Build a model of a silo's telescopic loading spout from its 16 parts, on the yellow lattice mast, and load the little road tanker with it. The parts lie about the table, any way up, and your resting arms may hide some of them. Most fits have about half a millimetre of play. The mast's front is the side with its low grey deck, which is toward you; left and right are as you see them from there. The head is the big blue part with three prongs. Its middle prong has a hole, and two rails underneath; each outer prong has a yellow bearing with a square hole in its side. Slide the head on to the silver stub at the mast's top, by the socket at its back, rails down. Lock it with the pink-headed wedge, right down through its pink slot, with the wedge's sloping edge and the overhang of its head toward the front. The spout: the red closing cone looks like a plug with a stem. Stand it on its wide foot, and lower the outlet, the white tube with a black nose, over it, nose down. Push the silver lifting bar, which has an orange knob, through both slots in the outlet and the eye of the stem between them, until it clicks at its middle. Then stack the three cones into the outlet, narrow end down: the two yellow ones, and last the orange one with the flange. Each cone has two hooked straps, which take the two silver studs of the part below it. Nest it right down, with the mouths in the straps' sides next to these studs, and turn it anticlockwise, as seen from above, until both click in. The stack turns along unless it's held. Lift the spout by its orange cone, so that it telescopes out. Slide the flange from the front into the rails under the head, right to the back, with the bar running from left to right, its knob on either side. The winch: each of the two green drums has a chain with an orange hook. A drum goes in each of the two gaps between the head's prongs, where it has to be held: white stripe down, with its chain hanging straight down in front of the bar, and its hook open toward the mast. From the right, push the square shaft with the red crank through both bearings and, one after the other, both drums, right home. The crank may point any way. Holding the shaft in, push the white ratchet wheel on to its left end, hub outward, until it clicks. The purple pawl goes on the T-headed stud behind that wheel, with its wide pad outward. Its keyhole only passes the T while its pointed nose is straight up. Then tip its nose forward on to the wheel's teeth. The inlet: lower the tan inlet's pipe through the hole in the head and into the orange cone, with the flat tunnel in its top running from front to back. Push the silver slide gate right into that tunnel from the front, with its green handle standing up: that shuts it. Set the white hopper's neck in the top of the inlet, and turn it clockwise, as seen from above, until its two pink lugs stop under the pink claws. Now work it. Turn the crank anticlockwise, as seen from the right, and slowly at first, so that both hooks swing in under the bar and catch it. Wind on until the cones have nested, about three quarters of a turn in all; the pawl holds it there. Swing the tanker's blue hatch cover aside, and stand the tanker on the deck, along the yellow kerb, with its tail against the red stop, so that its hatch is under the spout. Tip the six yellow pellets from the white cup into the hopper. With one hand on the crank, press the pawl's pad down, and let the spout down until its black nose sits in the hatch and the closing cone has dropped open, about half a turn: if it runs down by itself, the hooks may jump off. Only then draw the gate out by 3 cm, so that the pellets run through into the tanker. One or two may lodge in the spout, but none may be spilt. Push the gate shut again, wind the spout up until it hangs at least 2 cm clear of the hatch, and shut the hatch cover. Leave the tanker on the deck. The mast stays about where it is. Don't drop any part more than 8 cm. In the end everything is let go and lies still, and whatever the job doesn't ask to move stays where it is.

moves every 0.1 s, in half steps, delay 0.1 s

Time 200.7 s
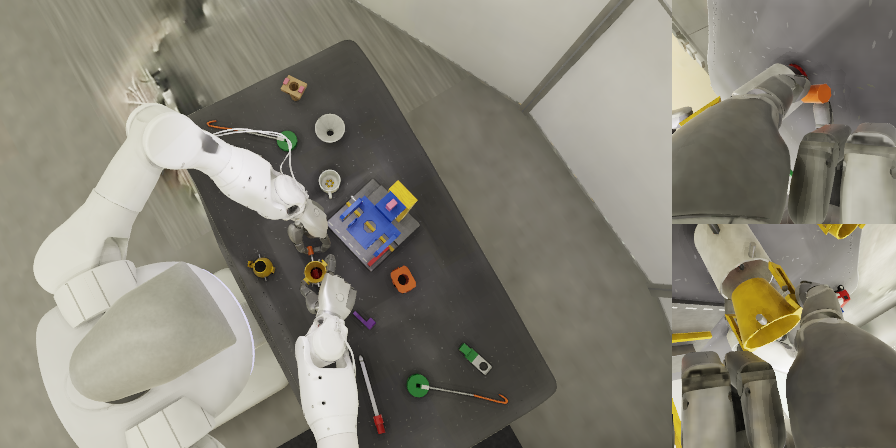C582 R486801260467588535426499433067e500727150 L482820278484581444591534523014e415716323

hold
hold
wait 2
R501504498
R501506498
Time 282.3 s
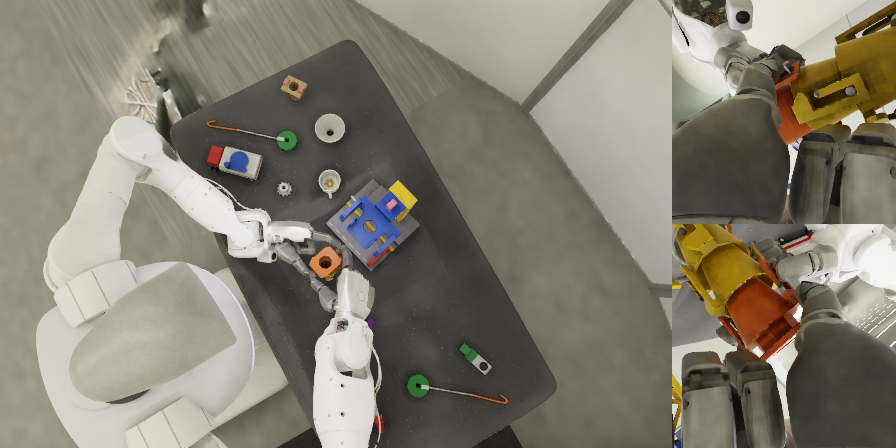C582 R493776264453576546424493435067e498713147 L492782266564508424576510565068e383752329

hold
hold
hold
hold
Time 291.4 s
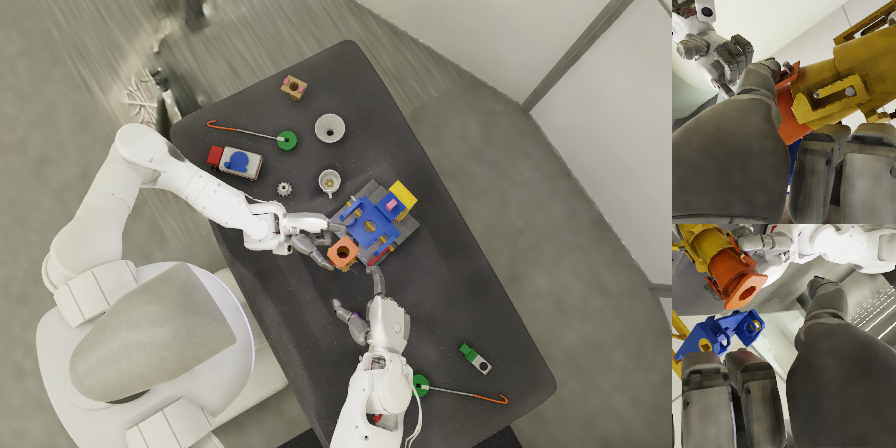C582 R509753250452573548427496432084e490710131 L502781272566508425574510566068e385756326

hold
hold
hold
hold
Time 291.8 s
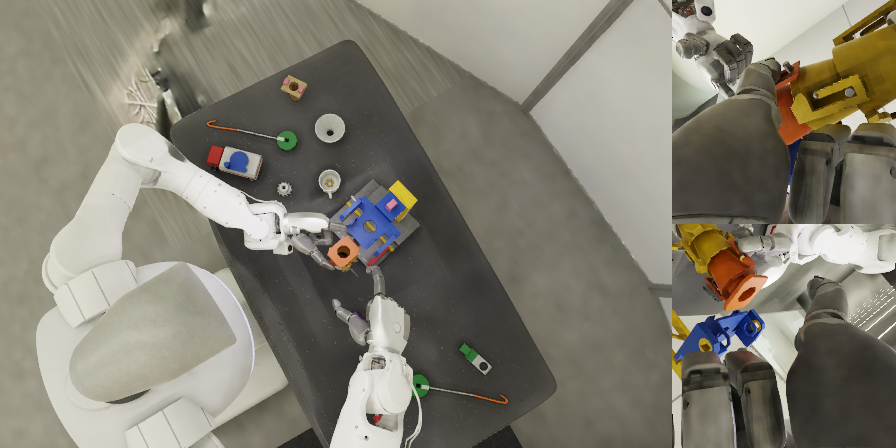C582 R509753250452573548427496432084e490710131 L502781272566508425574510566068e386756326

hold
hold
hold
hold
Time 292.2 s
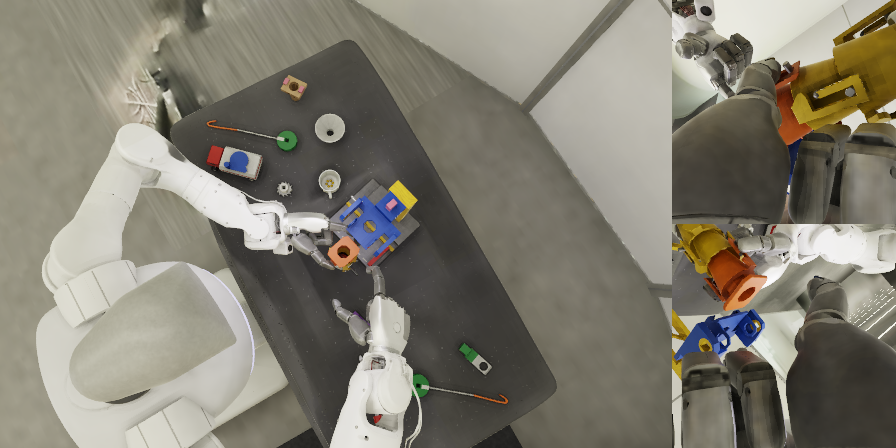C582 R509753250452573548427496432084e490710131 L502781272566508425574510566068e386756326

hold
hold
hold
hold
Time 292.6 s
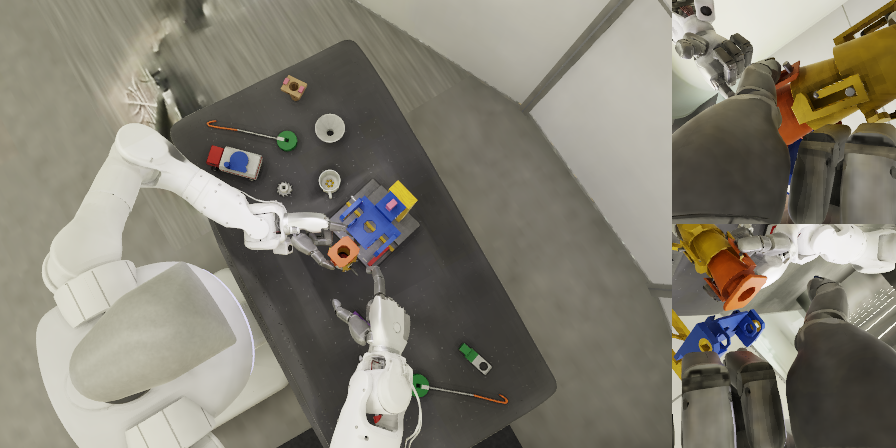C582 R509753250452573548427496432084e490710131 L502781272566508425574510566068e386756326

hold
hold
hold
hold
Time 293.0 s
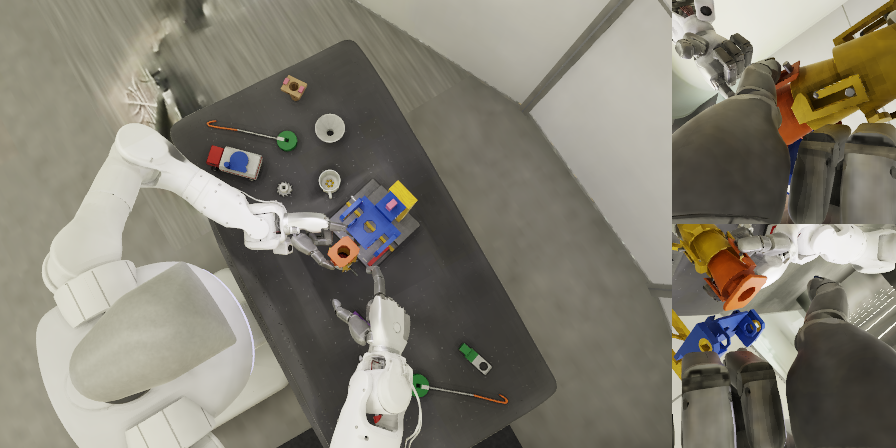C582 R509753250452573548427496432084e490710131 L502781272566508425574510566068e386756326

hold
hold
hold
hold
hold
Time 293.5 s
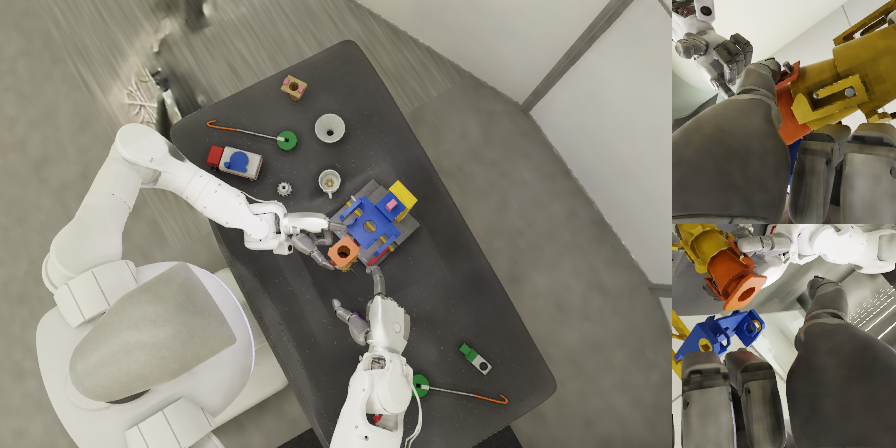C582 R509753250452573548427496432084e490710131 L502781272566508425574510566068e386756326

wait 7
L503500502
L505500503
L504498505
L506498506
L506498506
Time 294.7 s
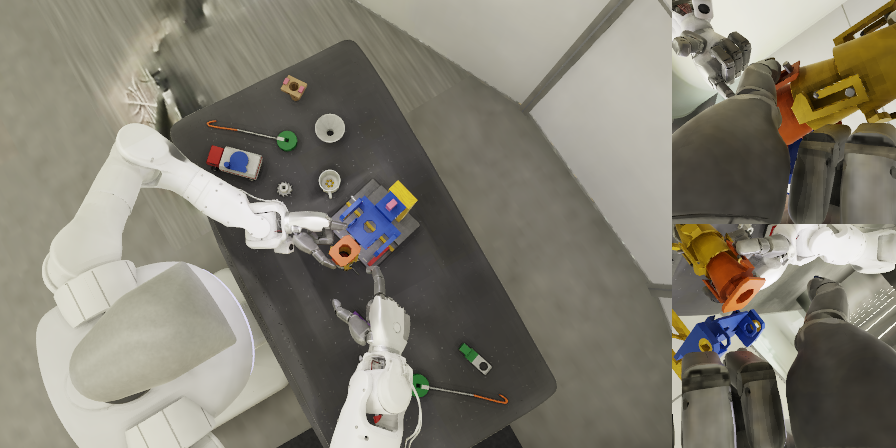C582 R509753250452573548427496432084e490710131 L503781273566508425574510567068e386756326

hold
L503500502
L504500505
L504498505
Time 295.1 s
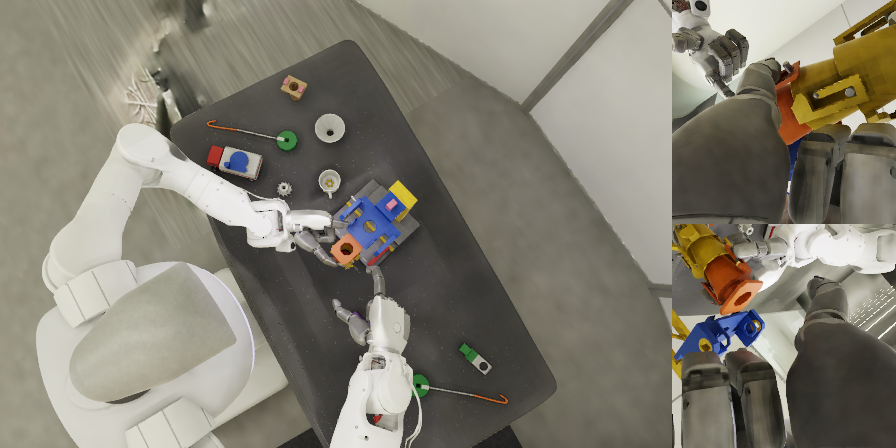C582 R509753250452573548427496432084e490710131 L504781274566508425574510567068e386756326

L504498505
L507498504
L503498502
L503498502
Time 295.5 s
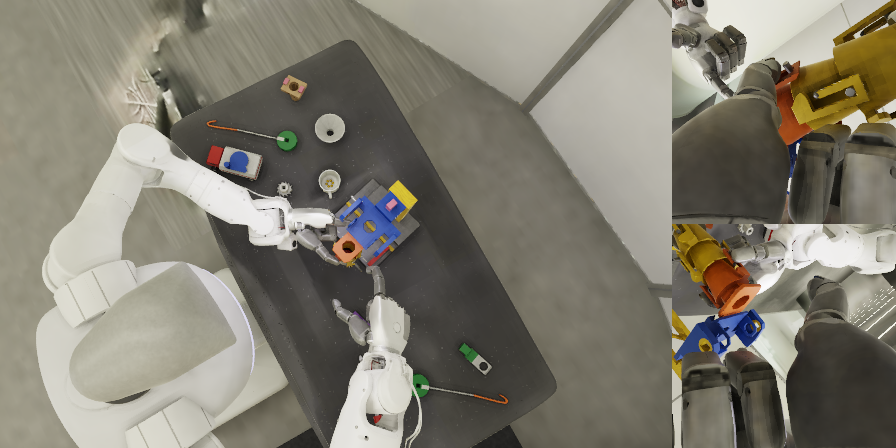C582 R509753250452573548427496432084e490710131 L505781275566508425574510567068e387756326

L504500505
L506500506
L505498503
L505498503
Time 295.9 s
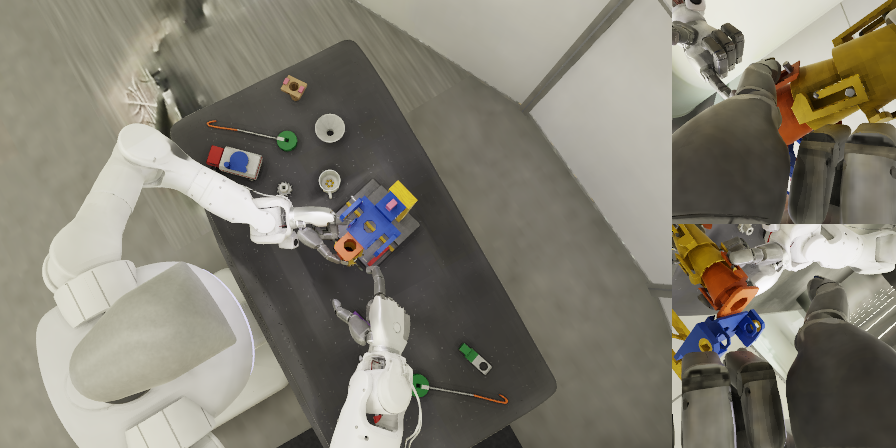C582 R509753250452573548427496432084e490710131 L506781276566508425574510567068e387756326

L503500502
L502498504
L504498505
L506498506
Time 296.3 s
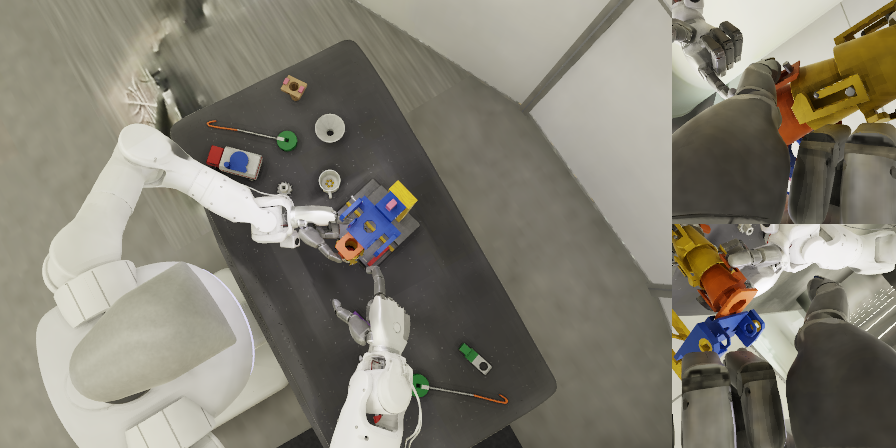C582 R509753250452573548427496432084e490710131 L507781277566508425574510567068e388756326

L507498504
L507500504
L503500502
L500500500
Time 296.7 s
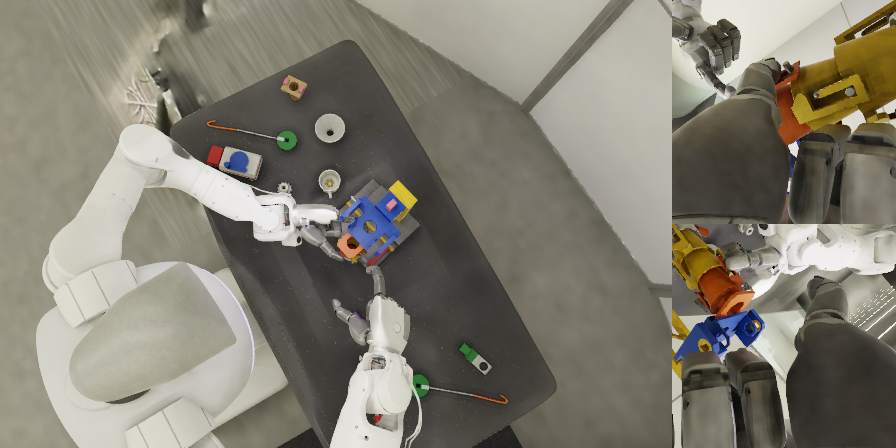C582 R509753250452573548427496432084e490710131 L508781277566508425574510566068e388756326

L500500500
hold
hold
hold
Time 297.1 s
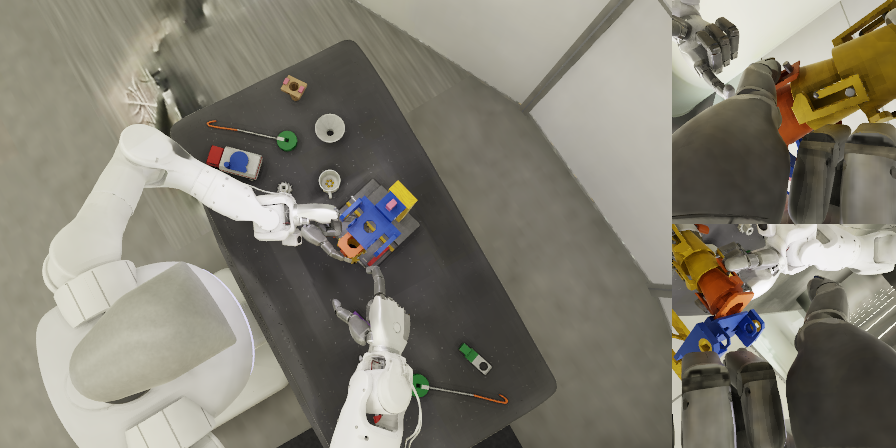C582 R509753250452573548427496432084e490710131 L508781278566508425574510567068e388757326

L502500501
L505500503
L506500506
L506500506
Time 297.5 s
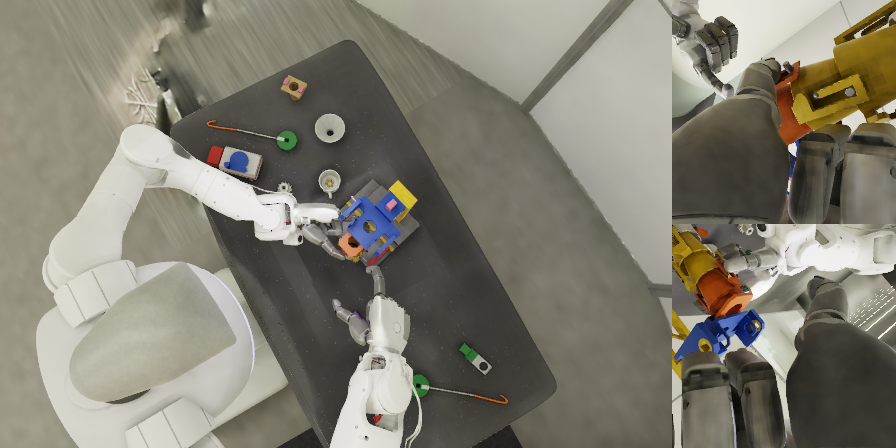C582 R509753250452573548427496432084e490710131 L509781278566508425574510567068e389757325

L505498503
L505498503
L506500506
L506500506
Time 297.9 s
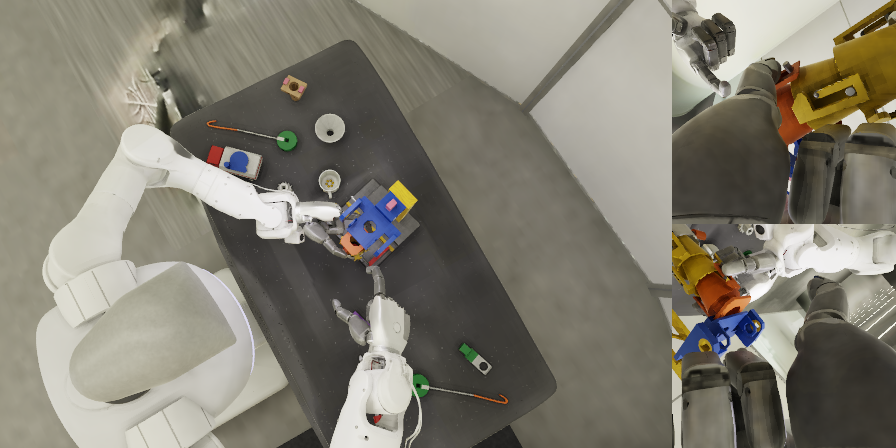C582 R509753250452573548427496432084e490710131 L510781279566508425574510567068e389757325

L507500504
L507500504
L504500505
L504500505
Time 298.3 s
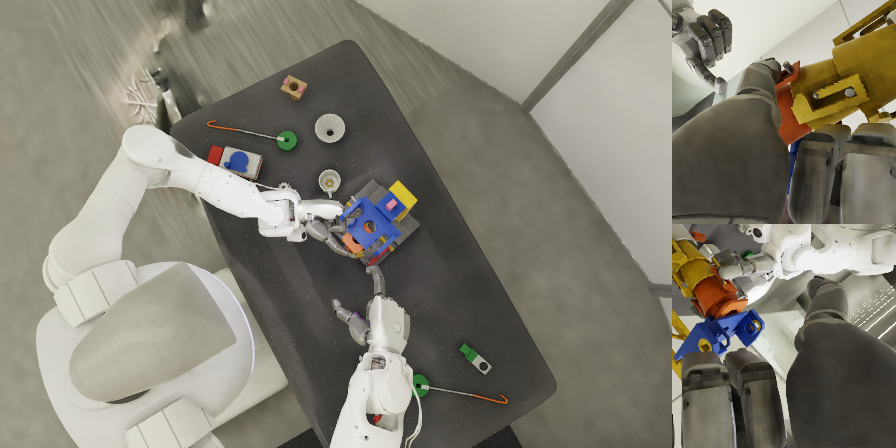C582 R509753250452573548427496432084e490710131 L511781280566508425574510567068e390757325

L506500506
L507498504
L505498503
L504500505
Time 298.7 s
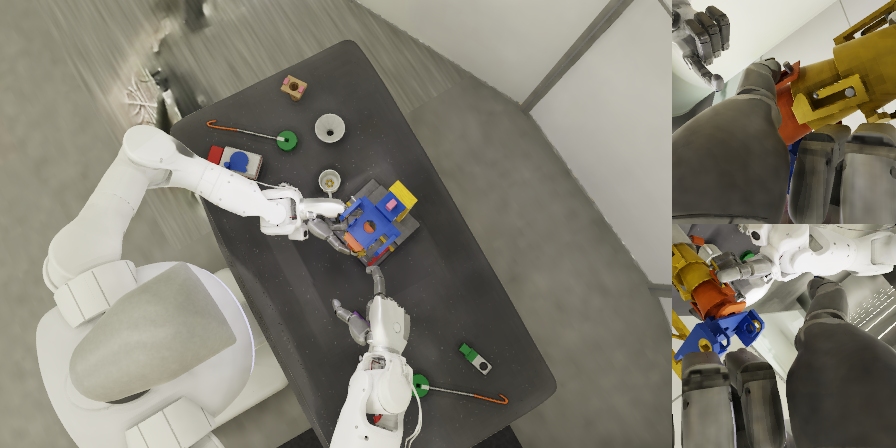C582 R509753250452573548427496432084e490710131 L512781281566508425574510566068e391757325

L506500506
L507500504
L507500504
L504500505
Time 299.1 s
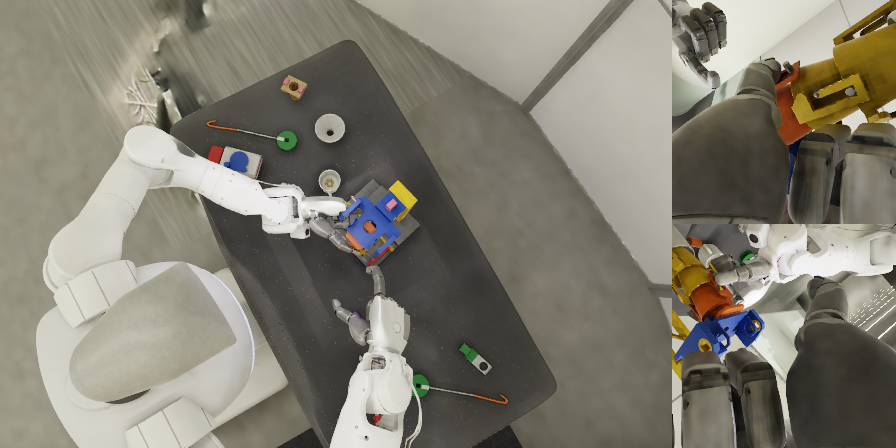C582 R509753250452573548427496432084e490710131 L513781282566508425574510566068e391757325

L500500500
hold
hold
hold
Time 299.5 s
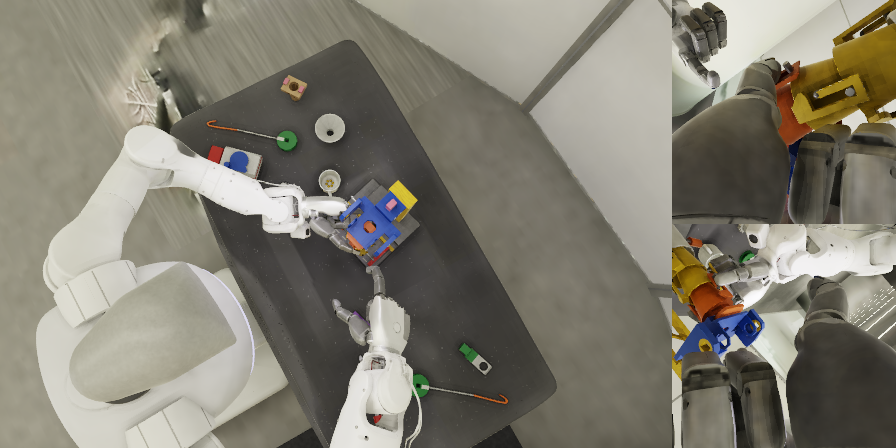C582 R509753250452573548427496432084e490710131 L513781282566508425574510566068e392757325

hold
L502500504
L506500506
L507500507
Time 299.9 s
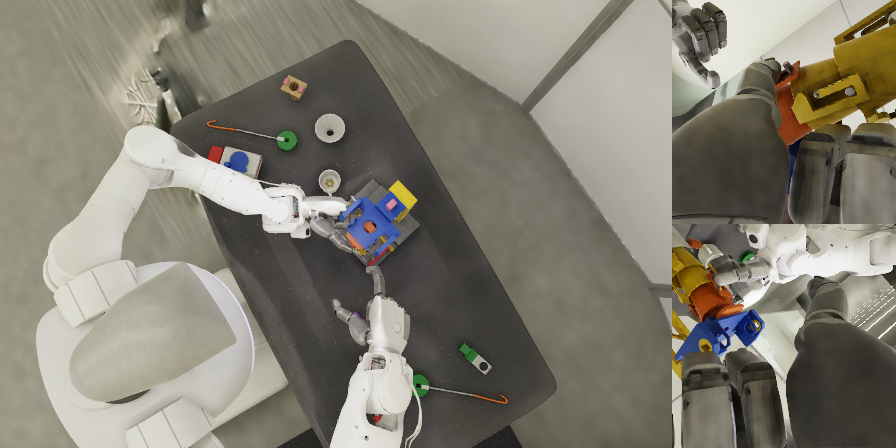C582 R509753250452573548427496432084e490710131 L513781282566508425574510566068e392757325

L500500500
L500500500
L501500503
L498500503
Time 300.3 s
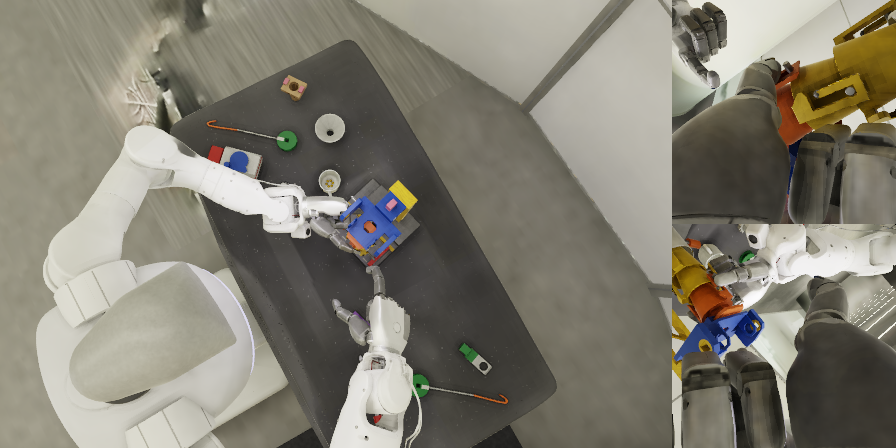C582 R509753250452573548427496432084e490710131 L513781282566508425574510566068e392757325

L496500502
hold
hold
hold
hold
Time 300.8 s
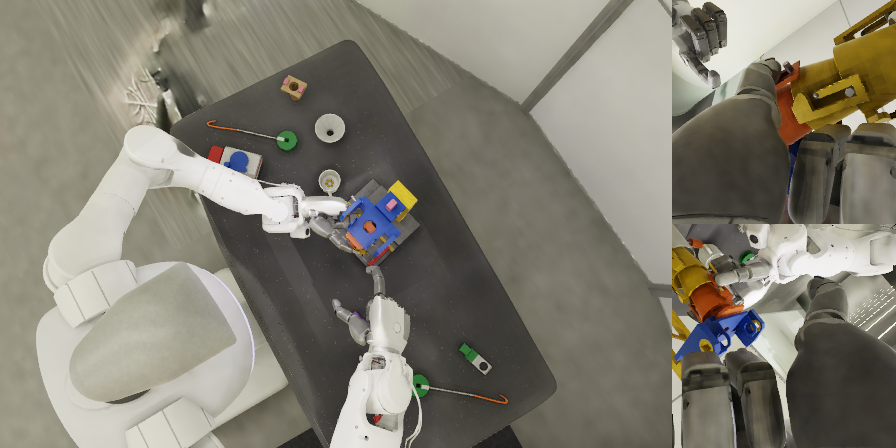C582 R509753250452573548427496432084e490710131 L513781282566508425574510566068e391757325

L501500503
hold
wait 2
L502500504502500497490
L502500504
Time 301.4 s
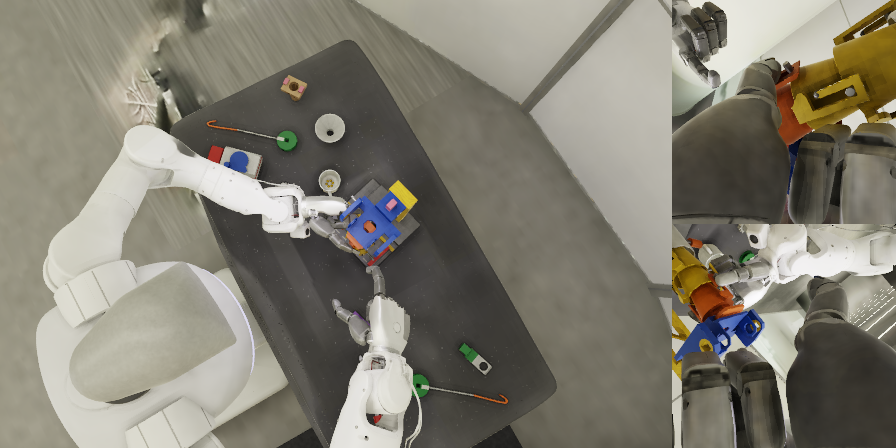C582 R509753250452573548427496432084e490710131 L513781282566508425574509566068e391757325

hold
L502498501501496498490
hold
hold
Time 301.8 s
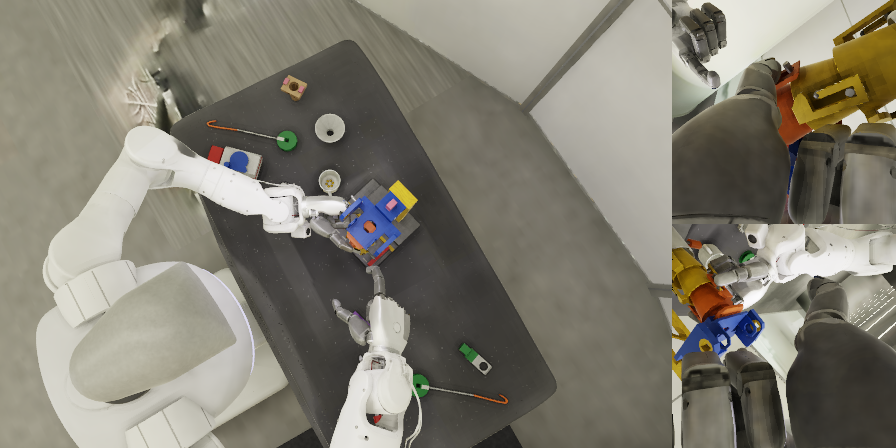C582 R509753250452573548427496432084e490710131 L513781283566508426574508567068e392757325

L501500503
L501500503498500499490
L501500503
hold
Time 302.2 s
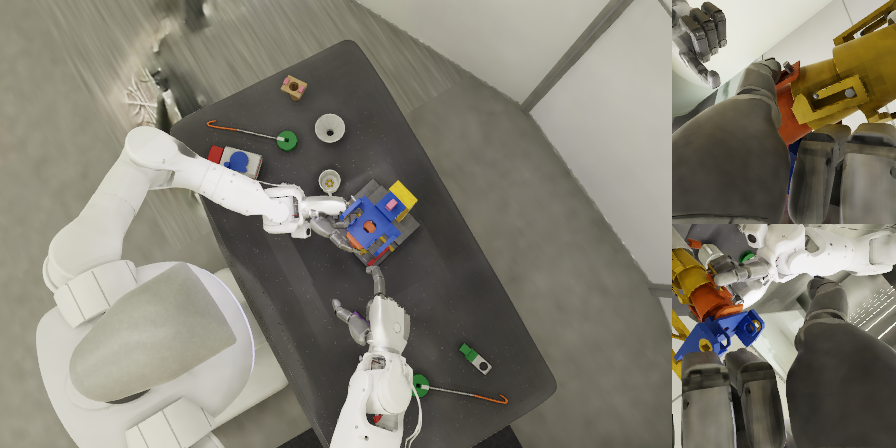C582 R509753250452573548427496432084e490710131 L513781283567507426574508567068e392757325

hold
L499500502498496499490
L499500502499494497490
hold
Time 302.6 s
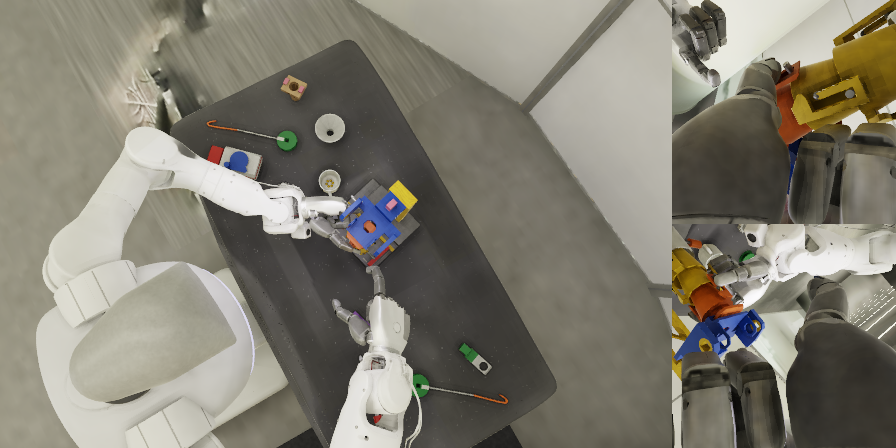C582 R509753250452573548427496432084e490710131 L513781283568507427573508568067e391758324

L501500503497502501490
L501500503495502504490
hold
L502500501499498502490
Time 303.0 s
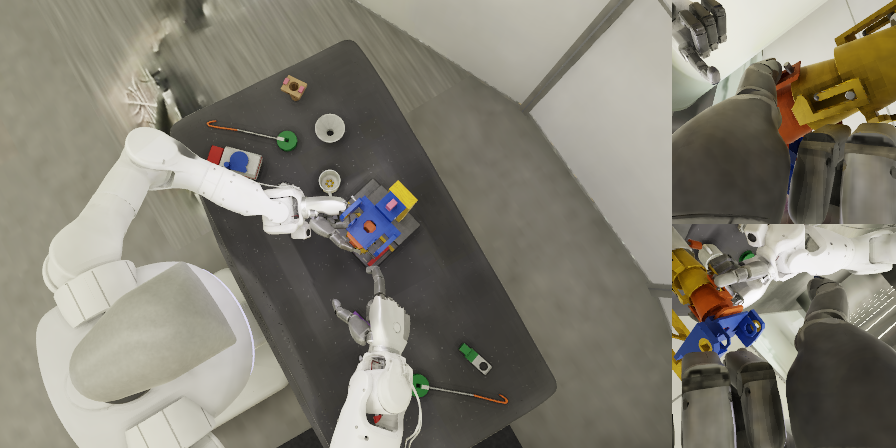C582 R509753250452573548427496432084e490710131 L513781283568506427573510568067e391758324

L502500501500498500490
L502502501
L502502501499498497490
L501500503
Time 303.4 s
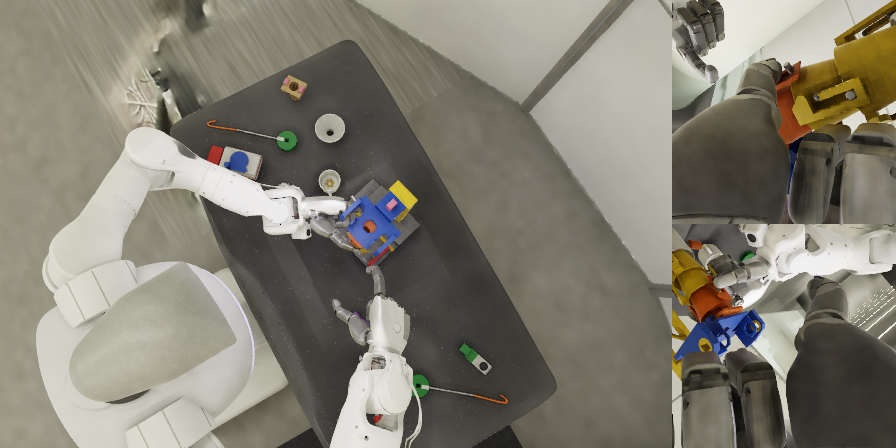C582 R509753250452573548427496432084e490710131 L514781283569505427572509569067e391758324

hold
hold
hold
L502500501
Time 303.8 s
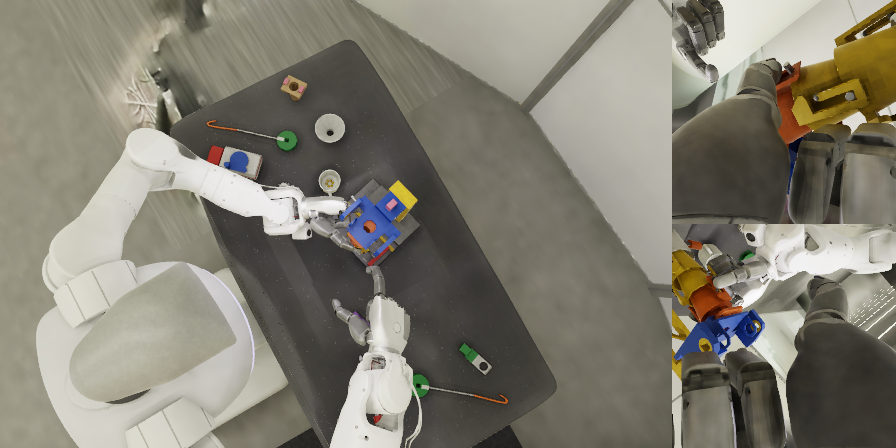C582 R509753250452573548427496432085e490710131 L514781283569505428572509569067e392758324

hold
L501502503
L500500500
hold
